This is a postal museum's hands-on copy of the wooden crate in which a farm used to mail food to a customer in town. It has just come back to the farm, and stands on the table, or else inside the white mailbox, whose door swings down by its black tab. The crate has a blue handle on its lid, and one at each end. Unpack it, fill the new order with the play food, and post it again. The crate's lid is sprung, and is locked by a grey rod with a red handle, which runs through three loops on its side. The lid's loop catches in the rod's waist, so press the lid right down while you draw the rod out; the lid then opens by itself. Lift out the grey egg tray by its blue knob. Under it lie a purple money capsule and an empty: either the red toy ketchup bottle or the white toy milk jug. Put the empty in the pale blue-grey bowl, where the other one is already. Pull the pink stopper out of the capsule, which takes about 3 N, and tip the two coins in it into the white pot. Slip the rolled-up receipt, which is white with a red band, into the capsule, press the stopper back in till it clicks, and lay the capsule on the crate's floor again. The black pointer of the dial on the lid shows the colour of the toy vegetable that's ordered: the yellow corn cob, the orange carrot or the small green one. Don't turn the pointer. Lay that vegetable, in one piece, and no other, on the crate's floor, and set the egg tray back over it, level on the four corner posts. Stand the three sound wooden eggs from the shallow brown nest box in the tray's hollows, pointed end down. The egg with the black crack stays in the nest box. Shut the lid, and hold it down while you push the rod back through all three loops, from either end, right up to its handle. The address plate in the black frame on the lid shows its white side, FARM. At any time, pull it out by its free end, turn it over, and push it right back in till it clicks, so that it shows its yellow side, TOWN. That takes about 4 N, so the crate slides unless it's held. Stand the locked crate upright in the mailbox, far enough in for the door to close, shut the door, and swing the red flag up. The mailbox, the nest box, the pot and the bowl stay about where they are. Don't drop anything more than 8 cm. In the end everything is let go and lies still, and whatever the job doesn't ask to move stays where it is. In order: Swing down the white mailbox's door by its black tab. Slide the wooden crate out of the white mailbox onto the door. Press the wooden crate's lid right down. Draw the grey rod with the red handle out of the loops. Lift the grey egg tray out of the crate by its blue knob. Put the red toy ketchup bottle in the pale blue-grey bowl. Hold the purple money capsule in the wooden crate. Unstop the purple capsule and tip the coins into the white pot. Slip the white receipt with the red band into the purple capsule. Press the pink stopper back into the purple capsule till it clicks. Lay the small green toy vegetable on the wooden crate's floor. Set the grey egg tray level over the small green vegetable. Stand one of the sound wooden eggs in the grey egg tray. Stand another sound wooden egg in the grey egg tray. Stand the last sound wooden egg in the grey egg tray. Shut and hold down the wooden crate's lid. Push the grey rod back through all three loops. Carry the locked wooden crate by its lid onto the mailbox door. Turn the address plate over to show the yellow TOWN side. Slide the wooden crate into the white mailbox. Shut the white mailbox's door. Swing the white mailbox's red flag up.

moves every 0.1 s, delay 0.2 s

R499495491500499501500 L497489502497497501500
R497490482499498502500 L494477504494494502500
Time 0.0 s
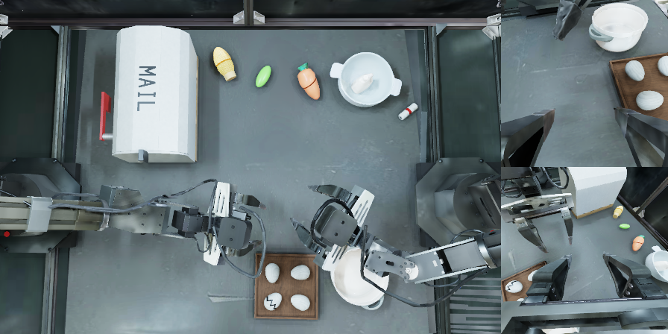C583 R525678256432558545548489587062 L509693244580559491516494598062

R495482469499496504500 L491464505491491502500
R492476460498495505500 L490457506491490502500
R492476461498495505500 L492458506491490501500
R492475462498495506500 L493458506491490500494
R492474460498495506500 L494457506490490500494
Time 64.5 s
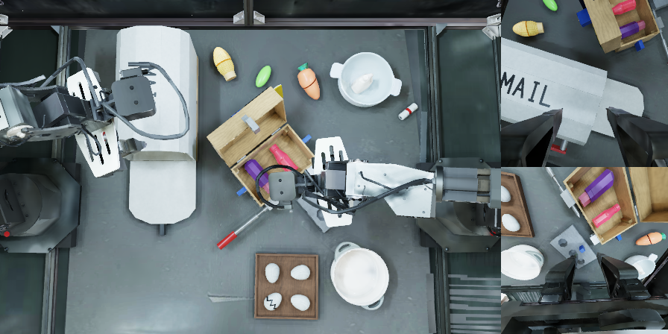C583 R537686266496600506481494598036 L455655285535593511469500595045

R495495499501438499500
R496495498501438498500
R497495499501438498500
R499495499500438498500
R492497506500455499500
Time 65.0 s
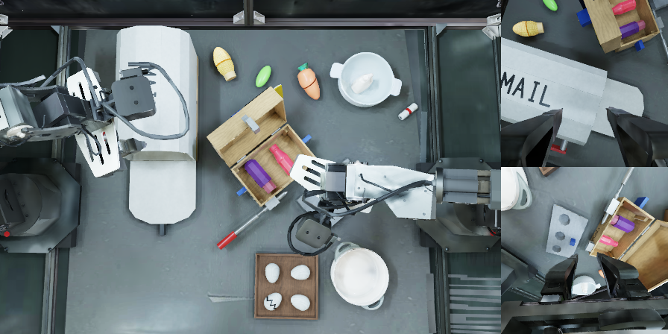C583 R536686266497600505403495525036 L455655285535593511469500595045

R486501513500473499500
R477503521500481500500
R472502526500481501500
R470501528499480501500
R470501528499480501500
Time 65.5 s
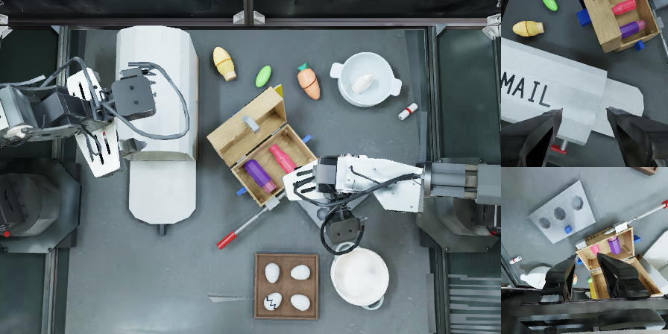C583 R531688271498600505404500471036 L455655285535593511469500595045

R472501526500482501500
R474500525500483501500
R482498516500490501500
R486500515500492501500
R486502513499492501500
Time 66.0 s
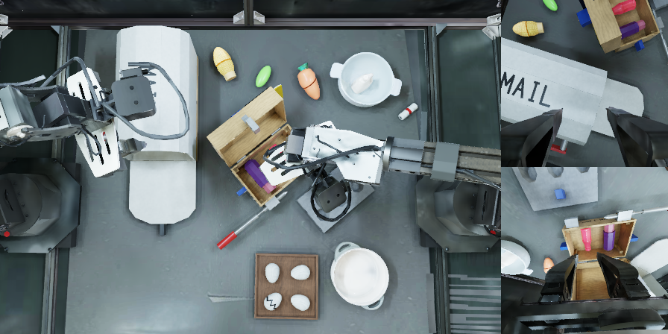C583 R521691280498600505417501445036 L455655285535593511469500595045

R487502513499493501500
R491503510500496502500
R493504506
R495504505
R497504505
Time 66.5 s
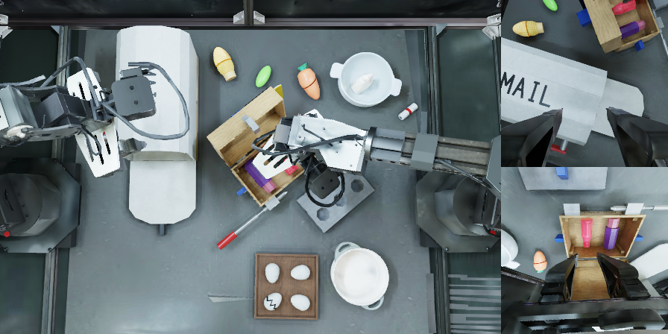C583 R518694283498600505422502437036 L455655285535593511469500595045

R498504504499499501500
R499505504
R501505504
R501503503
R501501503
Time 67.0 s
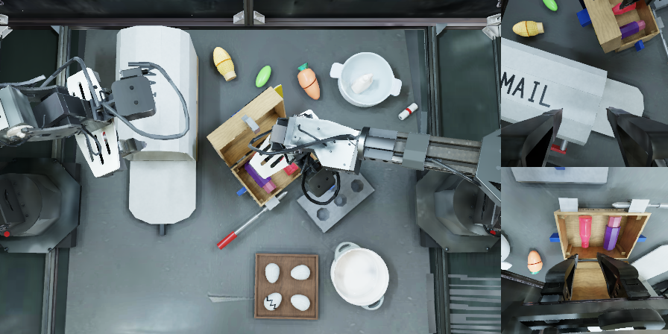C583 R517697284497600505424501435036 L455655285535593511469500595045

R502499502
R502498502
R502497502
R501497502
R501497502
R501497502
R501497502
R501497502
R501497503
R500497502
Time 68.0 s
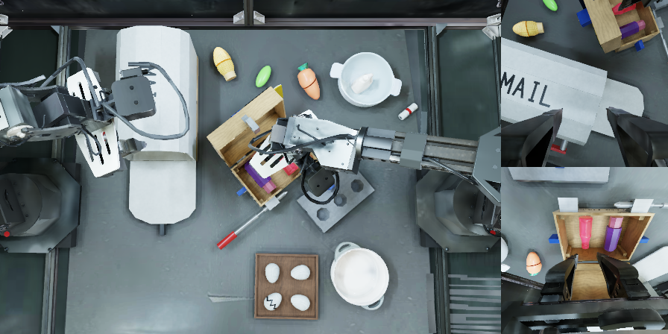C583 R517698284497600504423501436036 L455655285535593511469500595045

R500497500
R500497500
R500498500
hold
hold
R499498500
R499498500
R499498500
R499498500
R499498500
R499498500
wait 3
R500506500
R500512500
R500519500500501500500
R501524500
